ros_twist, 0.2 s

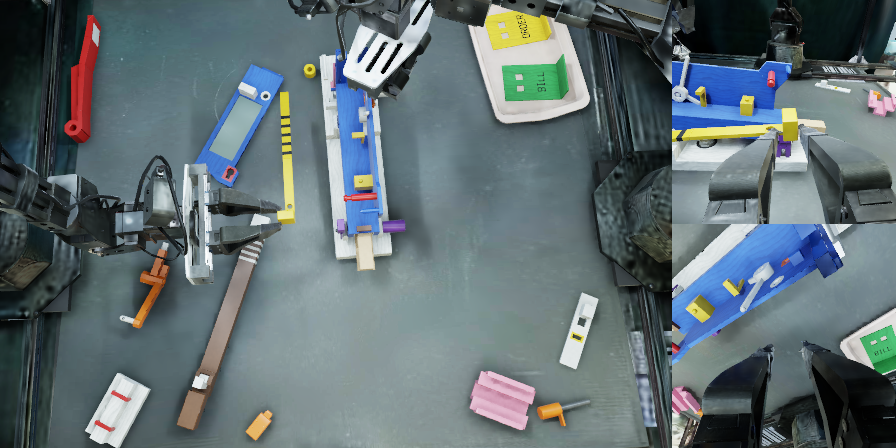R 150 -78 178, -10 -6 -99, 83 -55 -5, 18. L 1 84 117, 4 -100 1, -99 -4 10, 11. Camera -199 8 874, 24 0 -97, -4 -100 -1

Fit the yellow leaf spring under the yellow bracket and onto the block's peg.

right_twist: {linear: {x: 0.062, y: -0.007, z: -0.019}, angular: {x: 0.33, y: 0.27, z: 0.33}}
right_gripper: {position: 0.018}
left_twist: {linear: {x: 0.004, y: -0.127, z: 0.000}, angular: {x: 0.00, y: 0.02, z: -0.02}}
left_gripper: {position: 0.000}
